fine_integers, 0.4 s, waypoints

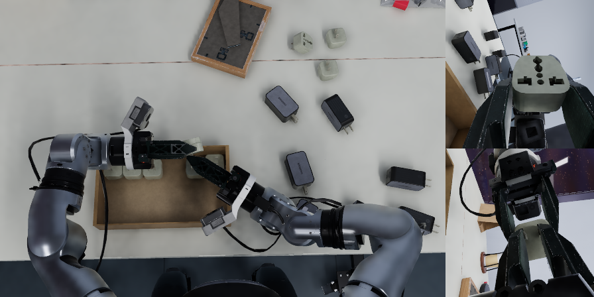R 286 54 155, 53 84 14, -26 0 97, 14. L 304 59 159, 0 -100 0, -27 0 96, 36. Camera 54 11 917, 31 -1 -95, -2 -100 0
28634,5418,15451,2961,17238,18634,1361,30394,5925,15939,15639,-2152,2150,3568

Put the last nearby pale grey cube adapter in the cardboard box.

28653,5392,15581,2963,17239,18622,366,30375,6203,15918,15650,-2097,2085,4591
